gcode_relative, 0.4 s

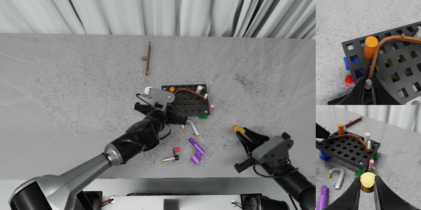R 206 -195 160, 81 46 -38, 52 -85 10, 14. L 324 27 90, 70 -28 -65, -30 -95 7, 8. Camera 61 52 740, 37 0 -93, 2 -100 0

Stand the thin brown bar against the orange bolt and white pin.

T1 G91 G1 X0.0 Y0.0 Z0.0 A0.0 B0.0 C0.0 S0.0
T2 G91 G1 X0.6 Y-0.2 Z-0.2 A0.0 B0.0 C-0.1 S0.0
